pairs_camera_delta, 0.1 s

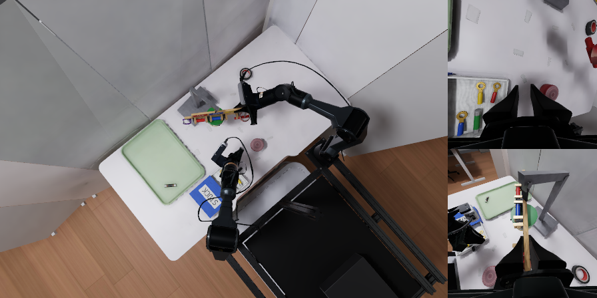R 53 -162 1084, -74 20 64, -15 -98 13, 8. L 36 38 1203, 6 -32 94, 56 -78 -30, 22. Camera 1284, 0 -14 -99

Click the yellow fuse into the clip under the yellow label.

R: grip=-8 | L: position x=+23 y=+42 z=+7 rotation rx=-10.9 ry=-3.0 rz=+9.4 grip=-1
